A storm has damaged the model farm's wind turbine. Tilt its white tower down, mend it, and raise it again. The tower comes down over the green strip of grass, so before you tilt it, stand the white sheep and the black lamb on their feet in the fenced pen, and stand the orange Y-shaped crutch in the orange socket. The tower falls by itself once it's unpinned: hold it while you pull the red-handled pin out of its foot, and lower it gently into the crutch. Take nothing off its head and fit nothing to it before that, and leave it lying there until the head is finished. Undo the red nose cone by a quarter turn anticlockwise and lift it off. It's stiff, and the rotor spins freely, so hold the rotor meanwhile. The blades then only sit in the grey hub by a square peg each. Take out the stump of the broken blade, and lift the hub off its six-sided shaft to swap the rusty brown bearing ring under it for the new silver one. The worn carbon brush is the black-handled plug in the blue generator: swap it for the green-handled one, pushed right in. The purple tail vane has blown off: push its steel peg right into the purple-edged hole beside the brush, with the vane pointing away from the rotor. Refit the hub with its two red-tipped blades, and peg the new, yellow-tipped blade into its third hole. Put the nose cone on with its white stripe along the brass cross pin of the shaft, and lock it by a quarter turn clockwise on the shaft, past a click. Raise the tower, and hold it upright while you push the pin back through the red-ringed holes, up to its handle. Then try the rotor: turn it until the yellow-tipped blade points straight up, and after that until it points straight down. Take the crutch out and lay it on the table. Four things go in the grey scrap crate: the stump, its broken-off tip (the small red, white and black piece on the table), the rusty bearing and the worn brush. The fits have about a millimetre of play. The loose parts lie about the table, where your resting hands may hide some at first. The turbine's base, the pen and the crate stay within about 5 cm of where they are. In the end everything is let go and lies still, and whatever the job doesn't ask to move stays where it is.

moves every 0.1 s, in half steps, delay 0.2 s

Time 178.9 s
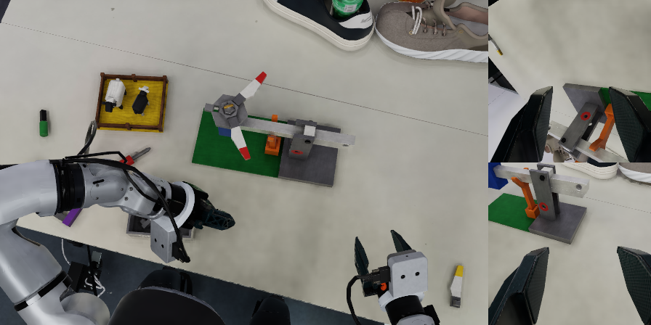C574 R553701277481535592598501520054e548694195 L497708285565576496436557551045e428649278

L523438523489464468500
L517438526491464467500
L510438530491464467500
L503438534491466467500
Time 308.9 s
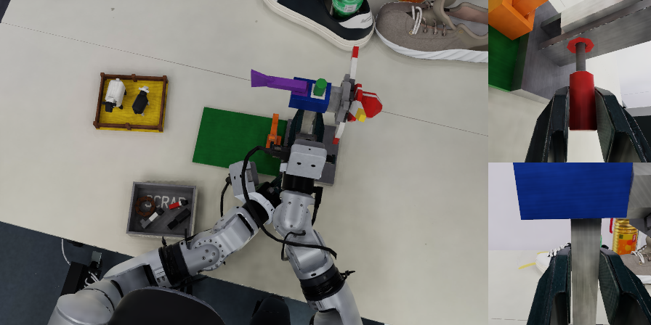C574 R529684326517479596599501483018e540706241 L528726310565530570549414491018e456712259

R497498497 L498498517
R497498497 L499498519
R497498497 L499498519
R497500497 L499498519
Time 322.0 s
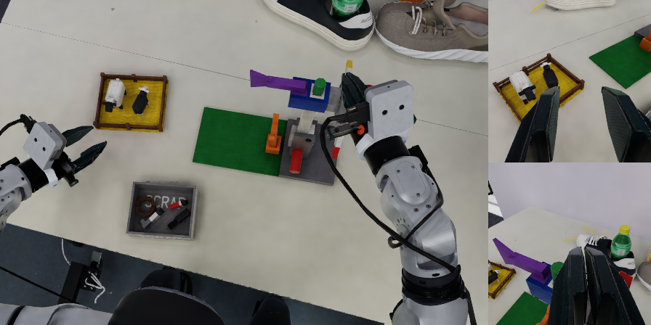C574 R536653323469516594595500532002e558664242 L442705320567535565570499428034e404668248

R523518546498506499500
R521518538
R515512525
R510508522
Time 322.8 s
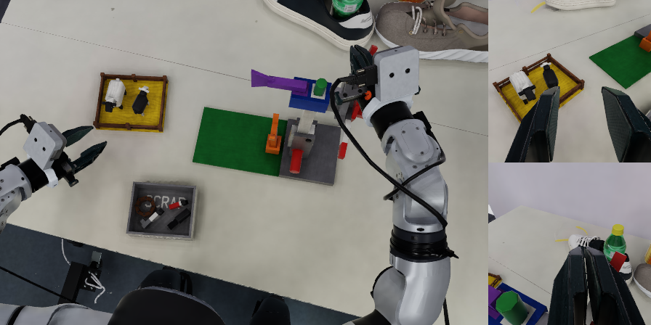C574 R540658335470518594595502530002e553664251 L442705320567535565570499428034e404668248

R506506513
R504506514
R504506514
R503504510
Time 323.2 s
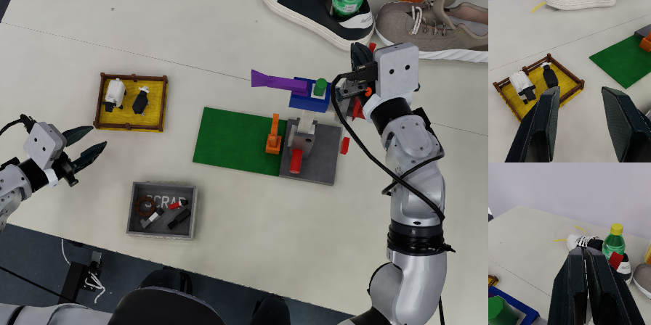C574 R541659337471518594596502529002e553664252 L442705320567535565570499428034e404668248

R502498506
R499496504
R499498504
R499496502
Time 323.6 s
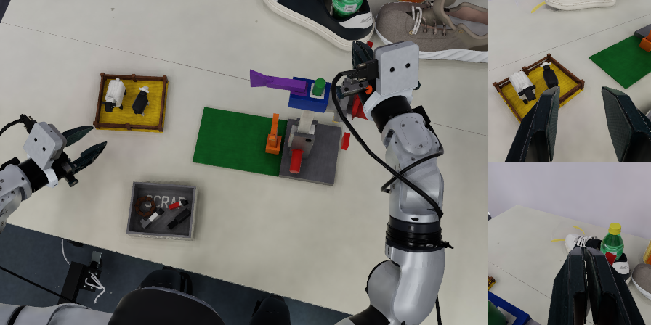C574 R541660338472518594596502529002e552664253 L442705320567535565570499428034e404668248

R497496503
hold
hold
hold
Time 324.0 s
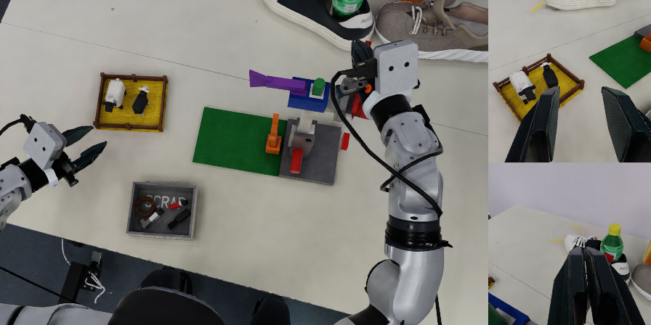C574 R541660338472518594596501529002e552664253 L442705320567535565570499428034e404668248

hold
R501502502
R500506506
R500510508
R502512508
R503508505
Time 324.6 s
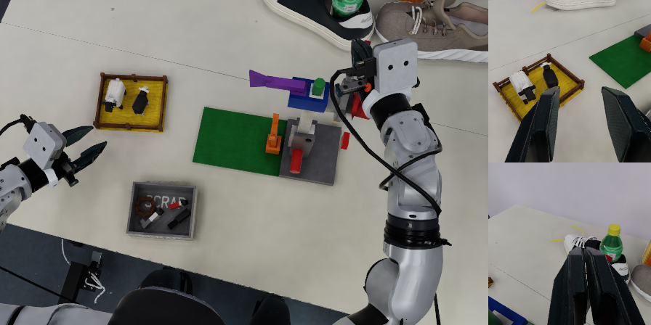C574 R541661339472518594596501529002e552664254 L442705320567535565570499428034e404668248

R503506503
R502506501
R502504499
hold
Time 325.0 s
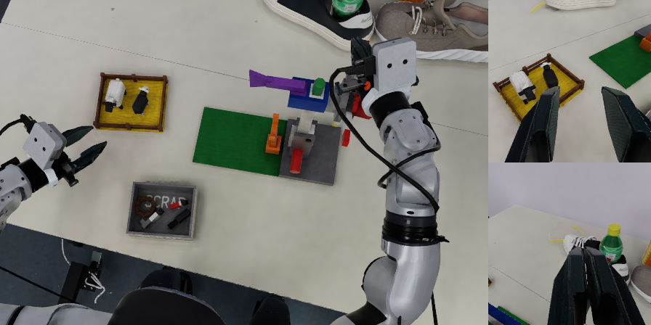C574 R541661340472518594596501528002e551664254 L442705320567535565570499428034e404668248

hold
R504496478
R507488459
R515478442502498499500
R519470439504494499500
R537468446505494497500
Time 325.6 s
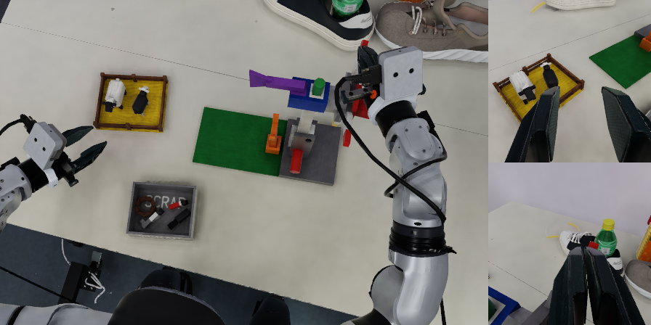C574 R544661336474519595596499527002e554665250 L442705320567535565570499428034e404668248

R546466456505492495500
R554474456508496492520
R566480451509502489520
R560484446511502489511
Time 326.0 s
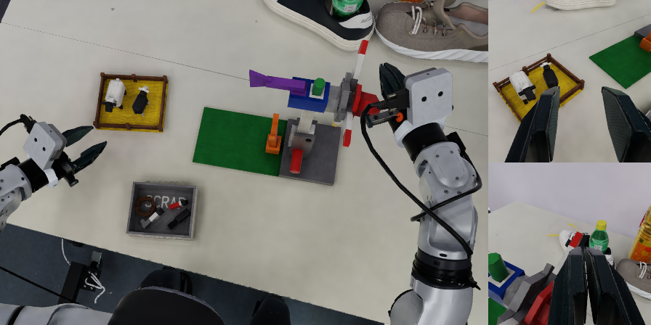C574 R551656326471517594595495530007e558663242 L442705320567535565570499428034e404668248

R525500446514504492500
R499524442517510495500
R471530439520510499500
R446514454523508502500
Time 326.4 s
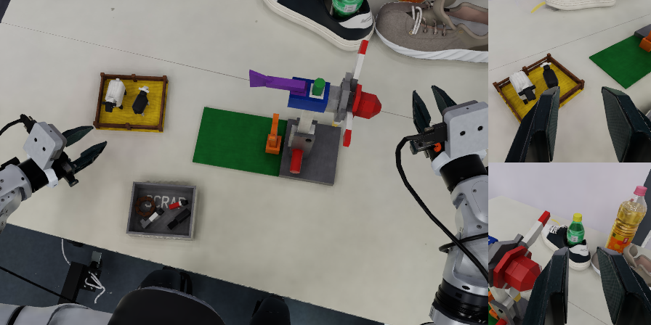C574 R562659317478517596596487524022e561663231 L442705320567535565570499428034e404668248

R434508470524508504500
R434514477522510506500e497500468
R454508483518508505500e499510482
R458506489516508504500
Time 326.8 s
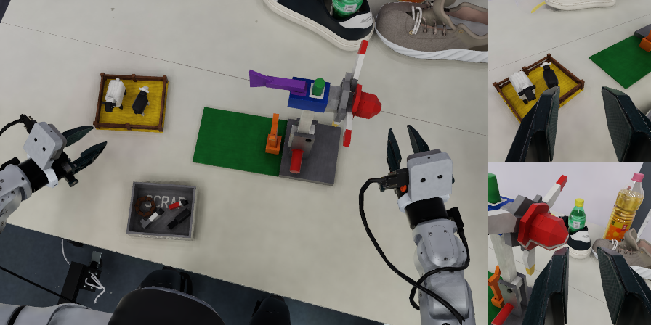C574 R555670308485512598598485516022e562662217 L442705320567535565570499428034e404668248

R456516491515510500500
R449550489507514502500
R464546491502510499500
R463548493500510500500
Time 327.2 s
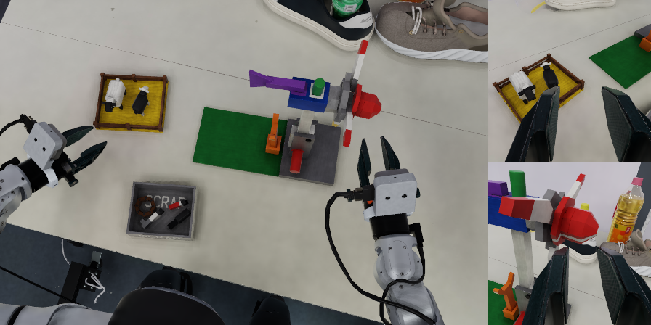C574 R547673306491503600599488509022e562667216 L442705320567535565570499428034e404668248

R464558495498512501500
R451568495499512502500
R465554495498510499500
R466554497498510499500
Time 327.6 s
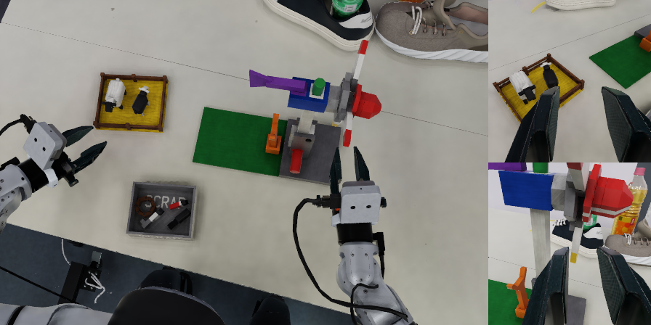C574 R539682306497500600600491503022e562677219 L442705320567535565570499428034e404668248

R463560500498512499500
R451570501498512501500
R465554499498508499500
R470556504498508499500
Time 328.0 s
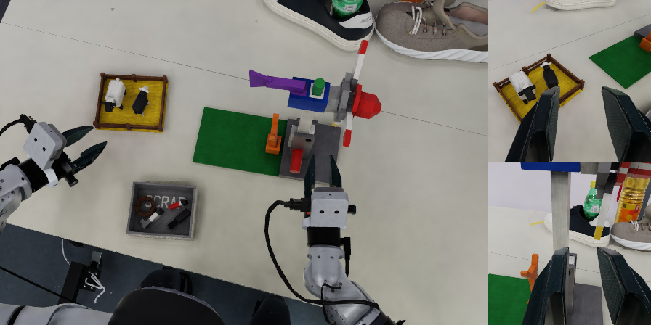C574 R531691306503501600600494497022e559689224 L442705320567535565570499428034e404668248

R467560509496510501500
R458570512497510503500
R471554506498508499500
R475554513496508499500
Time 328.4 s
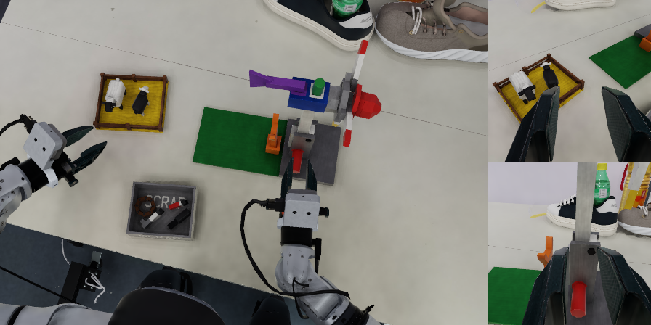C574 R524701308508502600600497492022e552699228 L442705320567535565570499428034e404668248

R474558519494508502500
R470562520494506502500
R478554516496504499500
R486532508
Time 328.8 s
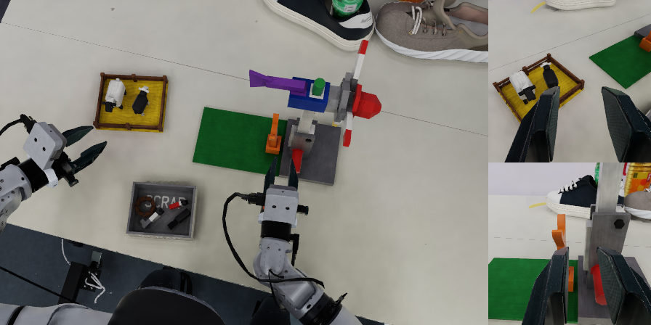C574 R519710311513505599599498487022e545706232 L442705320567535565570499428034e404668248

R490526509498502501500
R488524509496500501500
R489524511
R490522509496500501500
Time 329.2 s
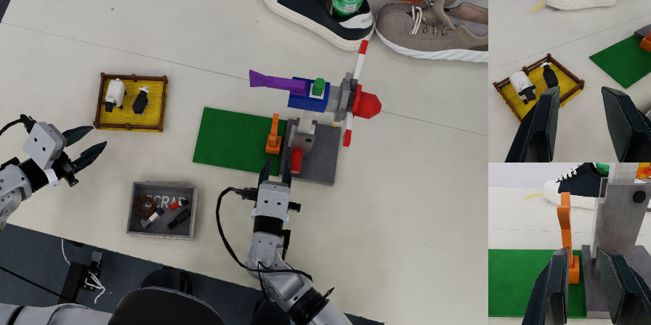C574 R517717314516506599599498484022e541708234 L442705320567535565570499428034e404668248

R489518507e482510501
R489516507
R493514506
R495516505498500501500
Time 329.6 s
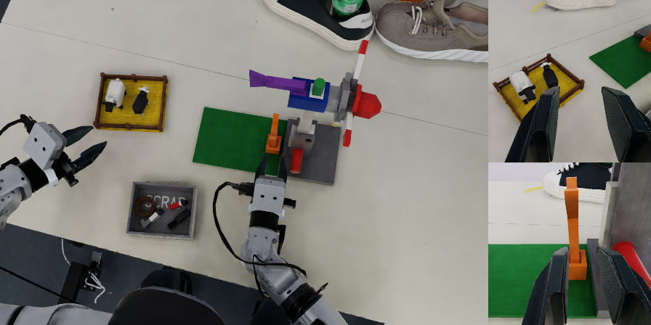C574 R516720316516508598599499484022e538710236 L442705320567535565570499428034e404668248

R493512504
R492504502
R494502500
R493498498
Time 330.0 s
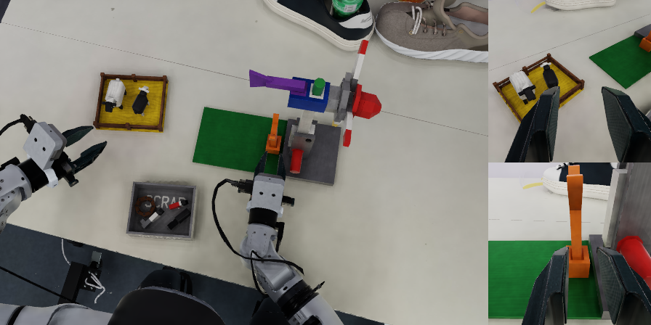C574 R516723318517510598599498483022e536710236 L442705320567535565570499428034e404668248

R495498497
R493498498
R493498496
R495498497
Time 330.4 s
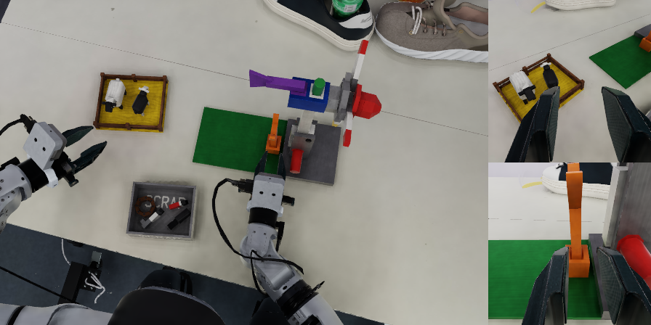C574 R516723318517510598599498483022e536710236 L442705320567535565570499428034e404668248

R495498497
hold
hold
hold
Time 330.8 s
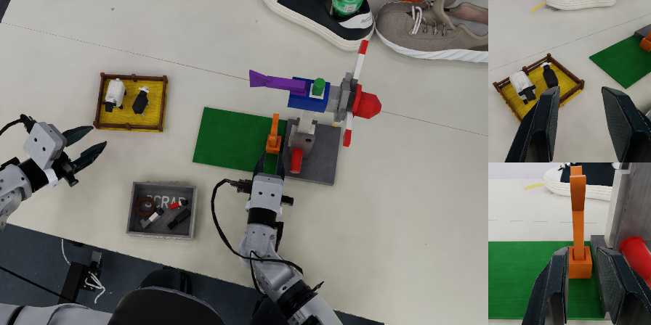C574 R515722318516509598599499484022e536710236 L442705320567535565570499428034e404668248

hold
R502502522499500496500
R506504546499500490500
R511506555500502492500
R518508551
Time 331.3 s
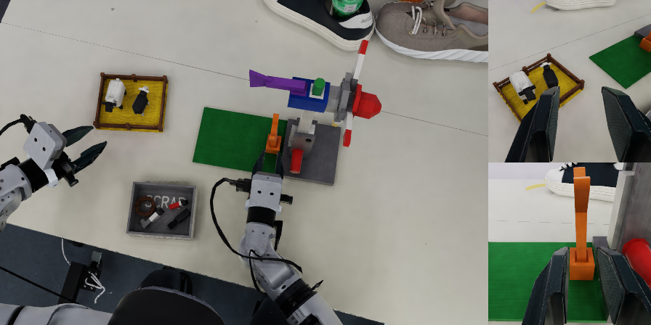C574 R515722320515509598599498485022e535710237 L442705320567535565570499428034e404668248

R514504529
R510502514
R505500505
R505500505
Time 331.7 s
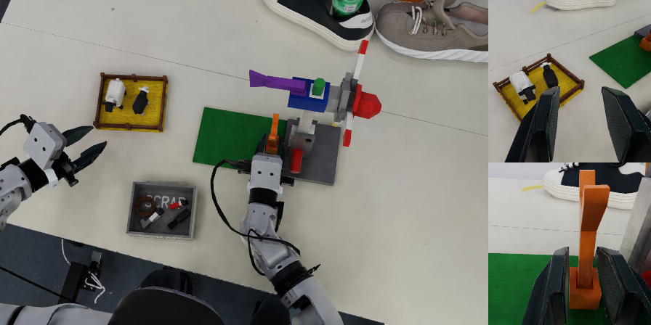C574 R516723327516508598599494484022e532709243 L442705320567535565570499428034e404668248

R503498503500500500478
R503496503500500500478
R501498502500500500491
R501498502500500500491
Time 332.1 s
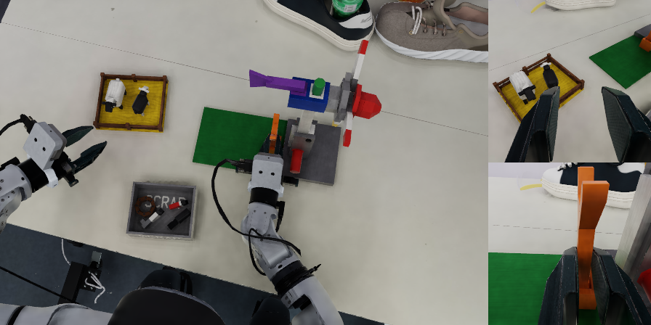C574 R516723327517509598599495484010e532709243 L442705320567535565570499428034e404668248

R501498502500500500491
R501484502
R501470502
R501450502
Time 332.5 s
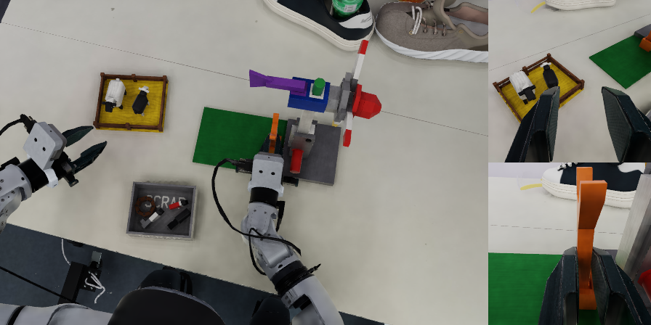C574 R516723327516509598599495484009e533709243 L442705320567535565570499428034e404668248

R501438502
R500454500
R499480498
hold
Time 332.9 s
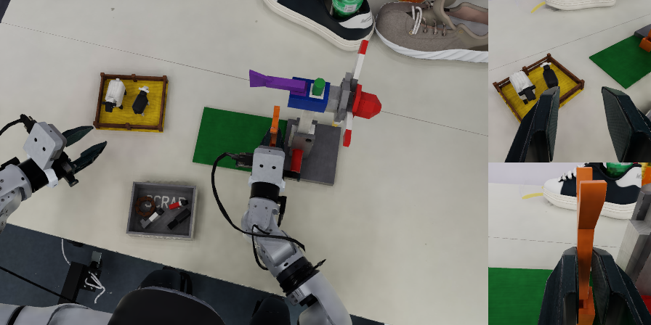C574 R516715328516508598599494484010e535707244 L442705320567535565570499428034e404668248

hold
hold
hold
hold
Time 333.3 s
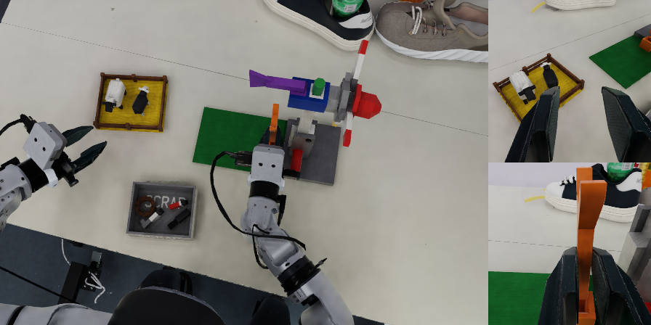C574 R516714328516509598599495485010e536706245 L442705320567535565570499428034e404668248

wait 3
R479492498498488494491
R455482494498474486491
R437476490497464480491
R428476488494460479491
R428482486492460479491
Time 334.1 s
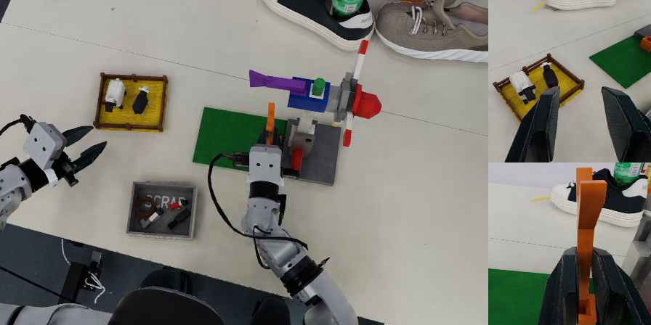C574 R513712327509509599599490492010e537705245 L442705320567535565570499428034e404668248

R429486482492460477491
R434492478492462477491
R438496477489462476491
R443500474487462476491
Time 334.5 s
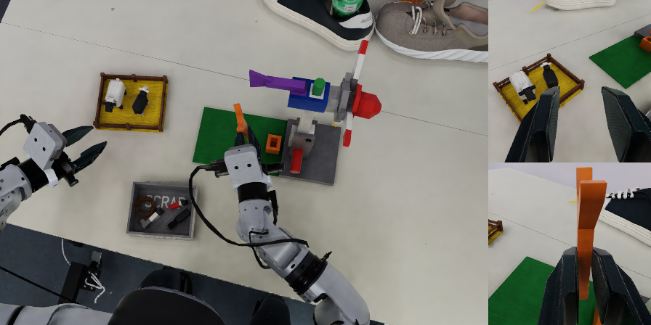C574 R501708325486512598596477516010e541701248 L442705320567535565570499428034e404668248

R449504472487464475491
R455510471485464475491
R459514470484466473491
R467520470482468472491
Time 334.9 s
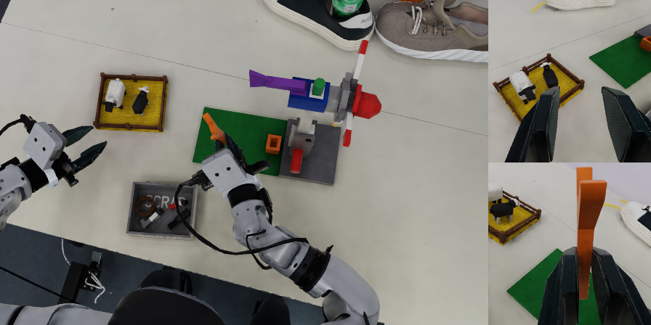C574 R492707320467522592585465539010e543695251 L442705320567535565570499428034e404668248

R473524468480468472491
R483526467480470472491
R489528468478472473491
R495530468478474471491
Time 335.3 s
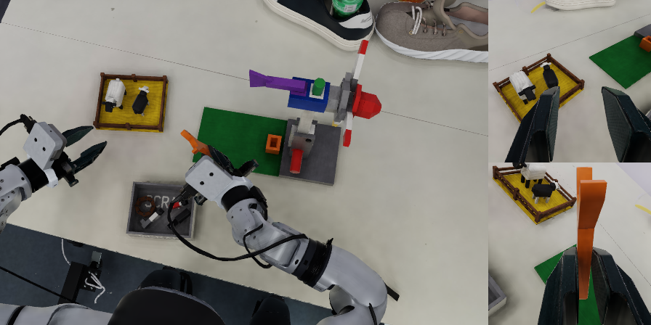C574 R486710314454538580568457559010e544689255 L442705320567535565570499428034e404668248

R502532468476476471491
R513534470475478469491
R521536470473480470491
R530536471471484469491
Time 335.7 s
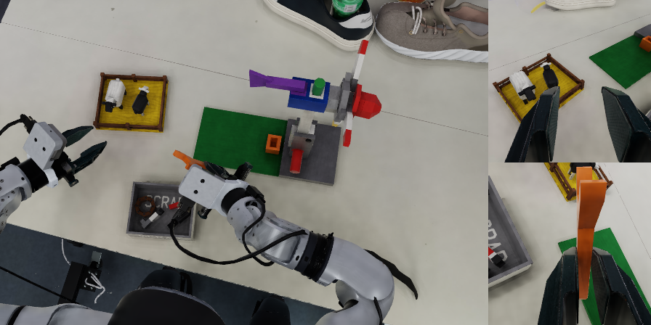C574 R485715308449556566549456575010e545683257 L442705320567535565570499428034e404668248

R536536472471486469491
R545534475469490469491
R552532478469492469491
R559528480467496470491
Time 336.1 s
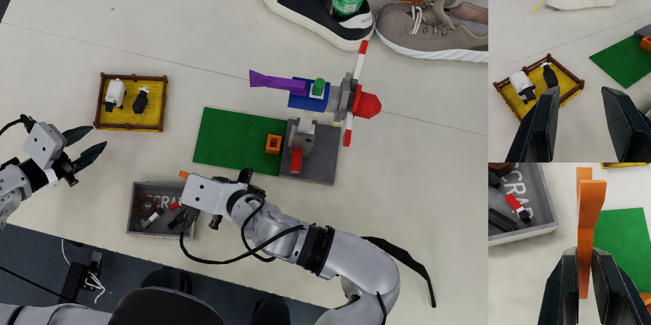C574 R489720302454575548531462587010e545676259 L442705320567535565570499428034e404668248

R566526482467498470491
R571524485467502470491
R575520486467504470491
R576516490467508470491
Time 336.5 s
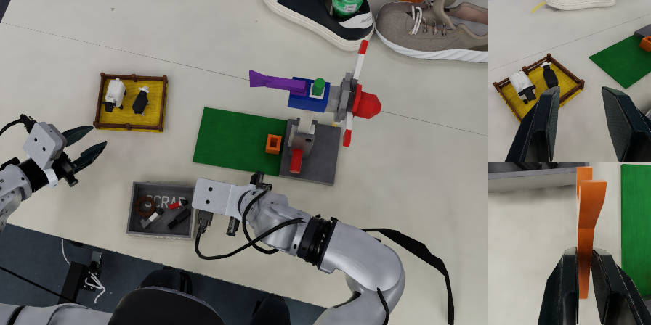C574 R498725296467590528519477595010e545670260 L442705320567535565570499428034e404668248

R575510492470510473491
R556506499480510480491
R542512501486510485491
R535518505491510488491
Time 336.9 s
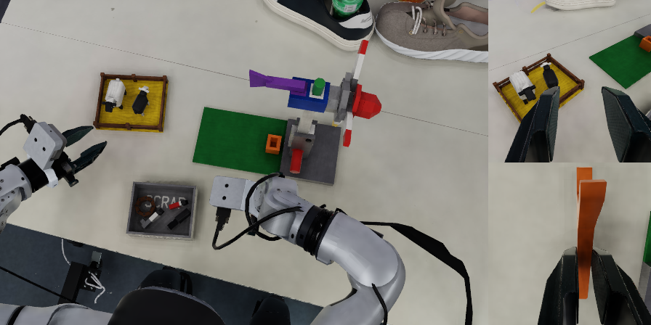C574 R509728292482598509518494598010e543666261 L442705320567535565570499428034e404668248

R531518508491508490491
R527514509494508491491
R519508509497506495491
R513508511501506498491
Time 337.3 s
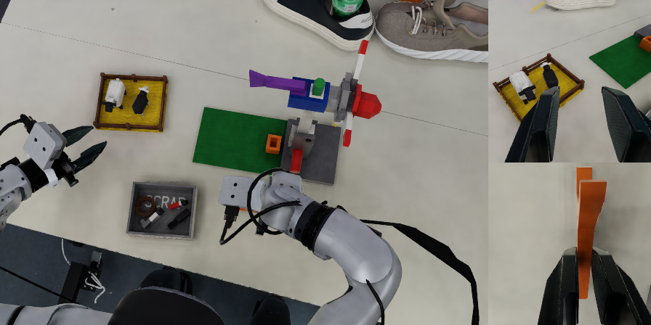C574 R513731291489599502521500598010e542666262 L442705320567535565570499428034e404668248

R511512509
R509514510
R508514512
R508512512
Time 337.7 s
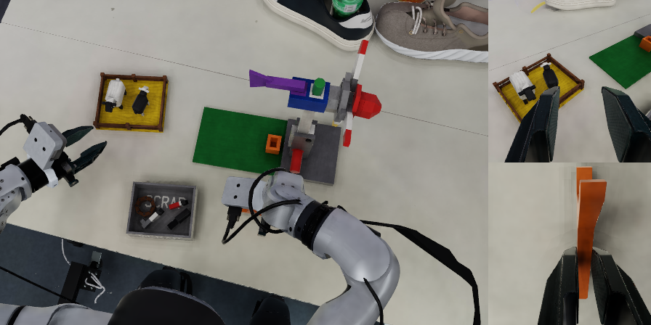C574 R514733290490599500522502598010e542667262 L442705320567535565570499428034e404668248

R509506512
R509504512
R509504512
R509504512
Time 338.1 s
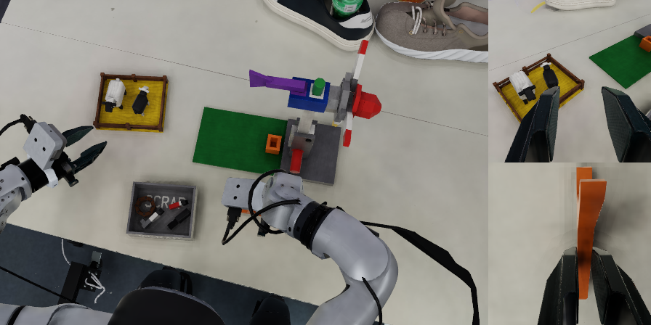C574 R514735291490599500522502598010e542668262 L442705320567535565570499428034e404668248

R509504510
R508504508
R508504508
R508504508
R505502505501502498491
R502502499500500500491
R502502501500500500519
R505502503500500500519
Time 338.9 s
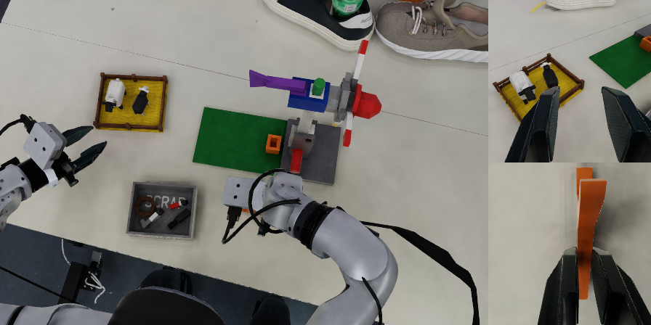C574 R514735291490599501522502598010e542668262 L442705320567535565570499428034e404668248

R505500505502502499514
R506498507
R506498509
R507498511
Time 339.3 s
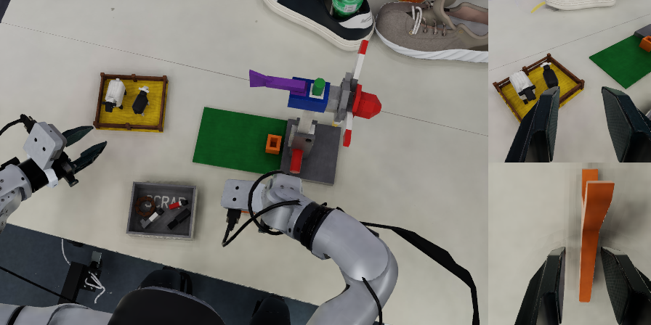C574 R514735290489599500520502598027e542668262 L442705320567535565570499428034e404668248

R506498509
R503488505
R503480503
R501468502
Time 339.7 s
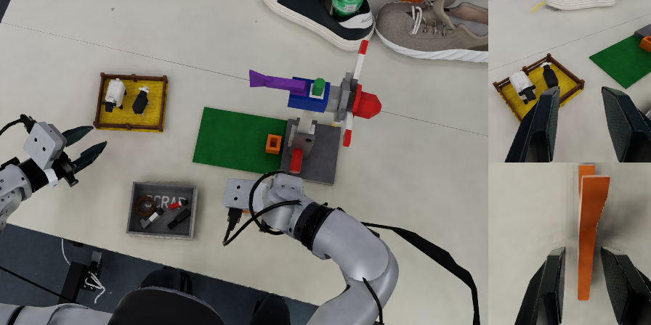C574 R515735291490599501521502598027e542668262 L442705320567535565570499428034e404668248

R498460501
R498448499
R497440497
R497428495498500501533
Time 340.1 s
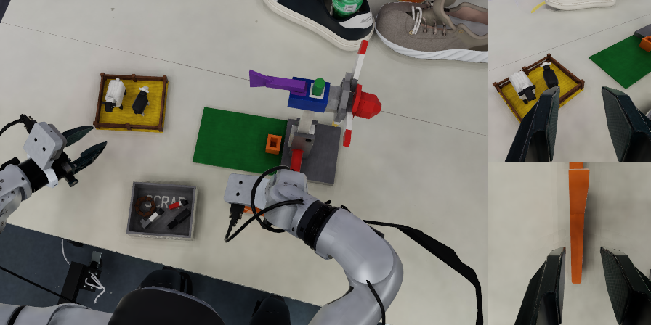C574 R516730292490600502522500598027e543664262 L442705320567535565570499428034e404668248

R497418495496500501533
R497446495496500501519
R497478495
R497498495
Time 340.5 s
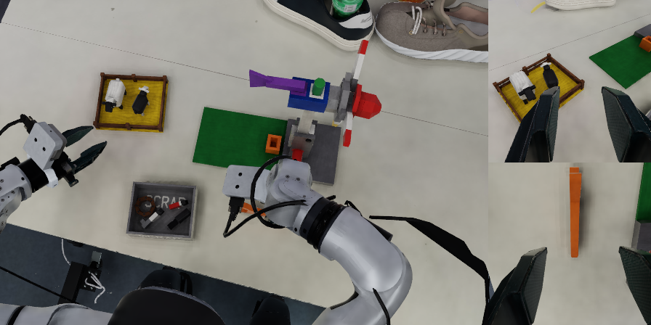C574 R516717292491600502521500598058e543657260 L442705320567535565570499428034e404668248

hold
hold
hold
hold
hold
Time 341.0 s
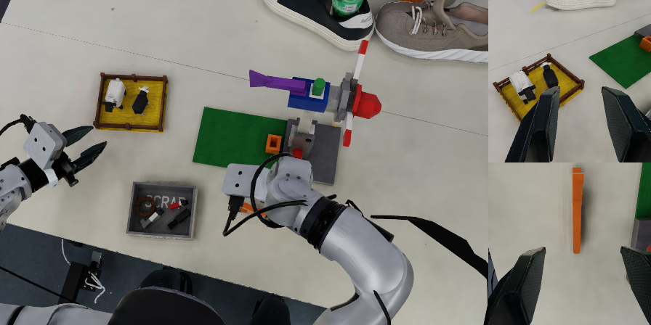C574 R515716291490600501522501598059e543655260 L442705320567535565570499428034e404668248

hold
hold
hold
hold
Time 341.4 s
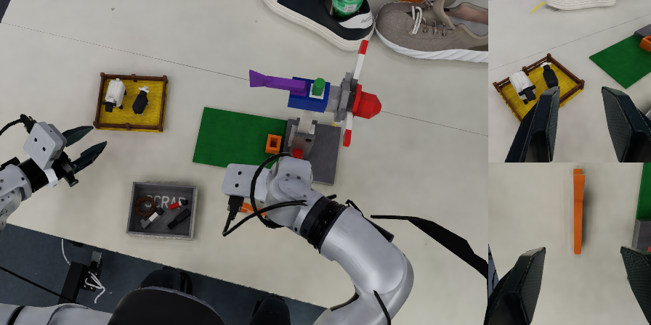C574 R515715291490600501522501598059e543655260 L442705320567535565570499428034e404668248

hold
hold
hold
hold
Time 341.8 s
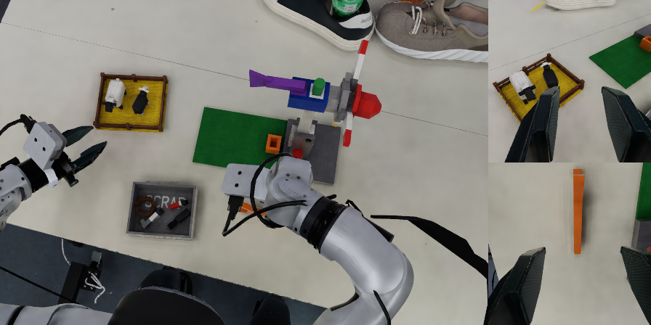C574 R515715291490600501522501598059e543655260 L442705320567535565570499428034e404668248

hold
hold
hold
hold
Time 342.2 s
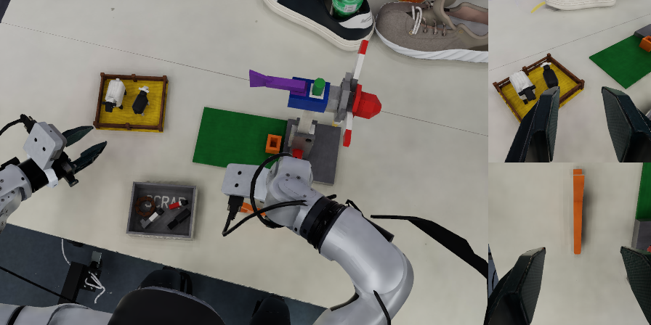C574 R515715291490600501522501598059e543655260 L442705320567535565570499428034e404668248

done
